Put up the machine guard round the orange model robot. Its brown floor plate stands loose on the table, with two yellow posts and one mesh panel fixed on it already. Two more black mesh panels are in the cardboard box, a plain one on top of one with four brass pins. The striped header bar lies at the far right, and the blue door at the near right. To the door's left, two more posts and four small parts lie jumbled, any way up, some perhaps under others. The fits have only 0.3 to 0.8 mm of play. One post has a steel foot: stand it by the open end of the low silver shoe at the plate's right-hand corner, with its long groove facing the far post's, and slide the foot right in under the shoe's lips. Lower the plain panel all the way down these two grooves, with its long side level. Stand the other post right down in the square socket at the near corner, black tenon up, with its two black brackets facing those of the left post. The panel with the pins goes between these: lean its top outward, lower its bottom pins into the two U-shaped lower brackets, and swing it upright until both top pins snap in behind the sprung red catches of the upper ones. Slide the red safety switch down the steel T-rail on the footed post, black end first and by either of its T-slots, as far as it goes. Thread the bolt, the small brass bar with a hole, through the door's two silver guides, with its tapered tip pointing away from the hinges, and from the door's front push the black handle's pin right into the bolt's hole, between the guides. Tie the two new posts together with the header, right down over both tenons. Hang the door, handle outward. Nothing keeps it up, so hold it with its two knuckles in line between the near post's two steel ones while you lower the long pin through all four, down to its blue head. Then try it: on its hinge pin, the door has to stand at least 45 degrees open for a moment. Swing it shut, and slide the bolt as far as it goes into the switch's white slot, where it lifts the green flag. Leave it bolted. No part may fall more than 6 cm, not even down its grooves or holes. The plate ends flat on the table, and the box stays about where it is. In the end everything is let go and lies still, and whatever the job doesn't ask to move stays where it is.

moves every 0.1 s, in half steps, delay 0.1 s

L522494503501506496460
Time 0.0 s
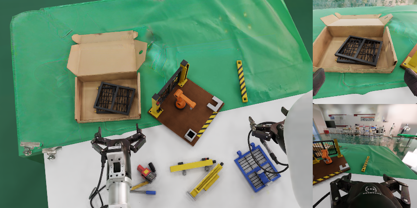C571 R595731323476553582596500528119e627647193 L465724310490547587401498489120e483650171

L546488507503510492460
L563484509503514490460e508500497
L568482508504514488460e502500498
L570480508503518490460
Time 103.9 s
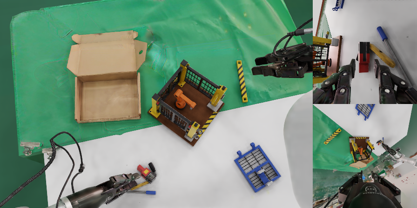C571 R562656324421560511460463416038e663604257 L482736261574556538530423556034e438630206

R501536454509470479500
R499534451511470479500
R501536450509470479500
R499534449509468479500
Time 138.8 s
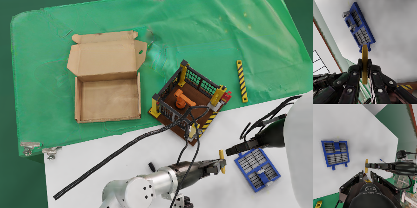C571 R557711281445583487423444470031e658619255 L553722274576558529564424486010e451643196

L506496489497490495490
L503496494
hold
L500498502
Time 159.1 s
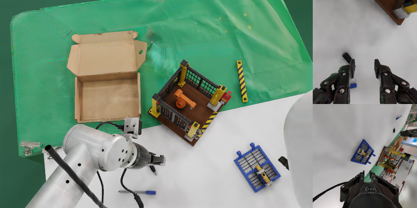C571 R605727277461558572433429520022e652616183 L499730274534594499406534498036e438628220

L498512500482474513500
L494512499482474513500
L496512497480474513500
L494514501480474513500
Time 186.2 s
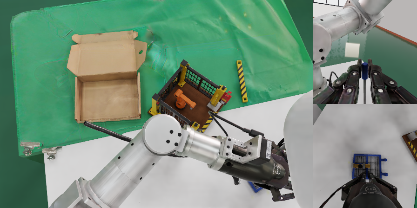C571 R596745275486599491451500587008e652637238 L591651250594517470527515595012e458645233

L522446531500486484490
L520444531500486484490
L506452539500480486490
L496454552500472486490
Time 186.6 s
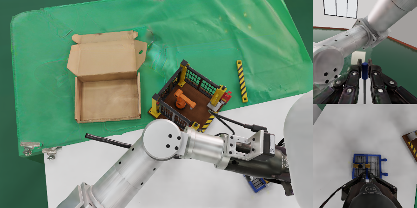C571 R596745275486599491451500587008e652637238 L595640257598507482517512598012e459647229

L492470541501478490490
L486474542501480494490
L477472557501472494490
L479478547503476494490
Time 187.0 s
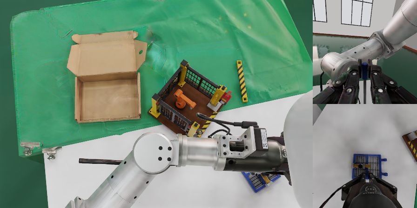C571 R596745275486599491451500587008e652637238 L592635267600501498502511599011e457648223

L479478543501476494490
L477472557501472492490
L481476548501476494490
R500492498 L479478547503476494490
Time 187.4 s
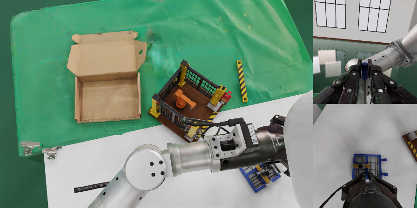C571 R596745275486599491451500587008e653637238 L588629278598496518482510598011e455647214

R500484498 L476472555503472492490
R502484500 L479478545501476494490
R504474511502498498492 L470492540501474496490
R502462516505494497492 L457504546501468496490
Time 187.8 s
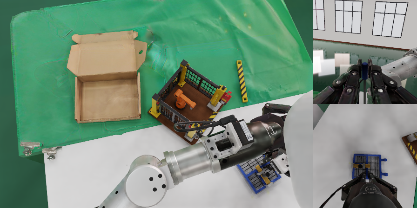C571 R596743274486599491450501587008e653636238 L583626288594492534467510594011e455647208

R500464528509486493492 L451526531498468500490
R501474536511480492492 L449544517498472502490
R495480534509480493492 L454546507498478502490
R493482531509480493492 L452550507496478501490
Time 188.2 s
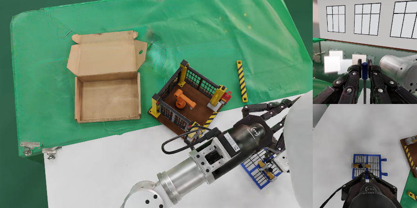C571 R596736280492600495440499580008e652636243 L573632294583492555446508584012e458647190

R495484534511480492492e495490536 L451554505497478504490
R495484534511480492492e496486540 L449558505495478503490
R500486526509486493492 L465540503496484501490
R502486525507486493492 L465542503496484501490
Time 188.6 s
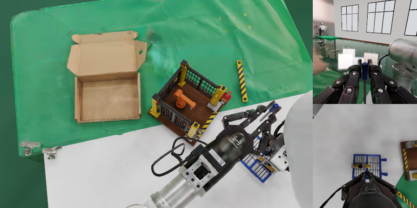C571 R595734286498600502430497571008e650635248 L564642295575495566435507575012e468645174

R498486526509482493492 L455548503497480504490
R495482534511480492492 L447560504497478504490
R497488522507486495492e498484530 L465542503498486502490
R495488523507486495492e501478535 L463542505496484501490
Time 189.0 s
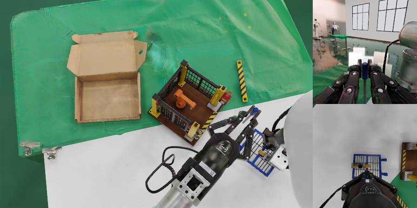C571 R594732290502600507422497563008e648635252 L556649295567496574426505567012e478643165

R506484531509482491492 L455546503497480504490
R501480535511480492492 L449560503497478504490
R497486522507488495492 L463542503498484502490
R495488521507488495492 L463542503496484501490
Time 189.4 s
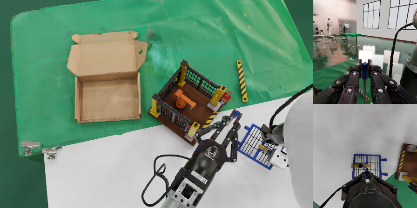C571 R594729295505599513415498553008e647633257 L548658296557499582418504557012e489641159

R496486528511482494492e496484526 L455546503500480502490
R494484529513480492492e496482528 L449558503497478504490
R499488522509486493492 L464542501496484501490
R493486523513484496492 L469534502498486502490
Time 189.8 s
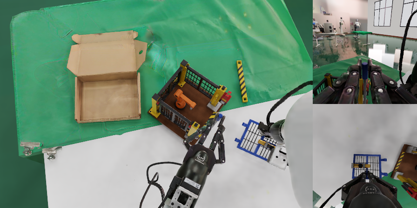C571 R593727300508598520410499543008e646631260 L540667297546500589411502546011e500640156

R487482532521476495492 L465538503500484502490e516500502
R480482527523472493492 L476528500498490500490e494500501
R479484521523470493492 L499516496
R477484519523470495492e505520464
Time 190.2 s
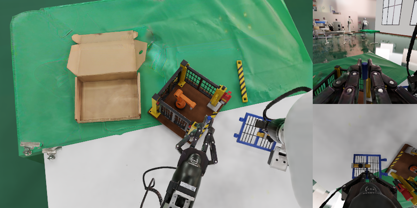C571 R589723308507592539403497523008e646633259 L534673297539501592408502539011e503639156

R479486519523472495492e509524453
R482488515523476497492
R475488517524474500492 Le478500499
R478490513524474500492e522506445 Le474500500
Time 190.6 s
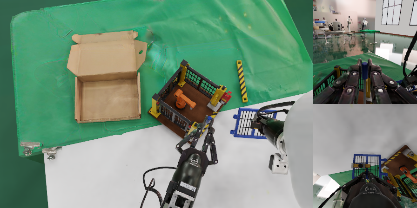C571 R585719313500584555400497505008e647635253 L534673297539501592408502539011e502639156

R476492509524474500492e524508435 L504502499
R479494505526478504492
R481494505526478504492 L497498504
R478500501524476502492
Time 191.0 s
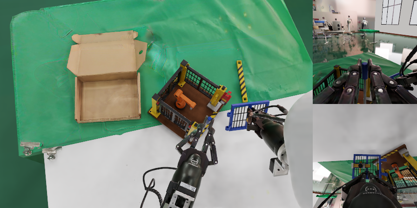C571 R578715317487570570401496485008e652636242 L534673297539502592408502539011e499639156

R475498504526476504492e514502433
R472500498527480506492e505512422 Le480500499
R477506491527486506492 Le480500501
R462512480527486508492 L504502499
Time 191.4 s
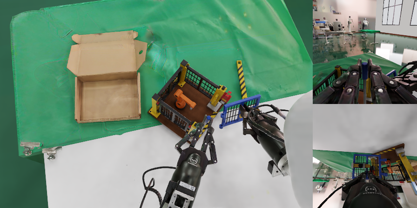C571 R569713318470549581406497467008e653637230 L534673297539502592408502539011e498639156

R461512478527488510492
R477516480516492504492e475524462
R484514486514496502492e475522466
R483502493515498506492
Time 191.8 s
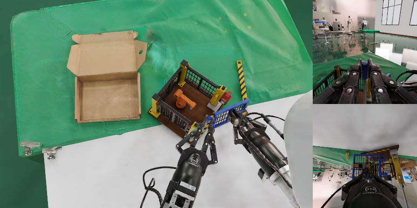C571 R561713315461536585409497460008e649642224 L534673297539501592408502539011e497639156

R483506489513496506492
R487502494514496504492 Le484500500
R488500498512498502492e478516485 Le484500500
R490498499508498503492e481512481 L502502498
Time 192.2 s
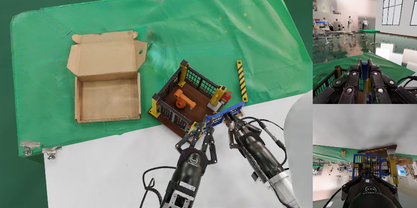C571 R556714313457524587410498456008e643646222 L534673297539501592408502539011e496639156

R498502500506500503492
R498500500506500501492
R494496501508500503492
R492494501508498503492
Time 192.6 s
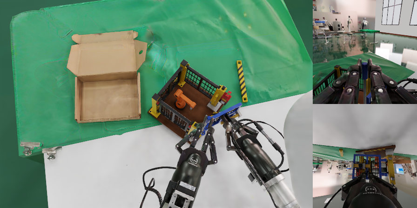C571 R555714312456520587411497455008e640648220 L534673297539501592408502539011e495639156

R494496501506498501492
R500496502e494504489
R501494504e496502487
R507498505
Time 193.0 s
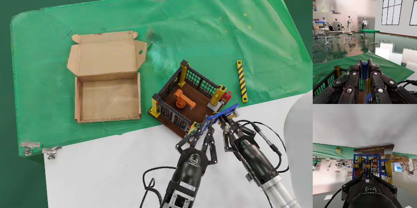C571 R553714311454518587411498454008e638650220 L534673297539501592408502539011e495639156

R505496505
R503496505
R504496503
R504496503
hold
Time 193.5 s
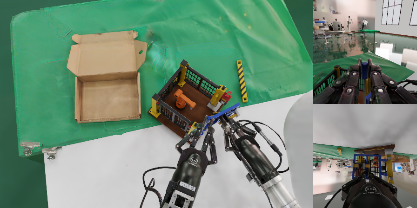C571 R554714312455518587411498454008e638650219 L534673297539501592408502539011e495639156

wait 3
R498500498
R497498495
R495496495
R495496495502502500492
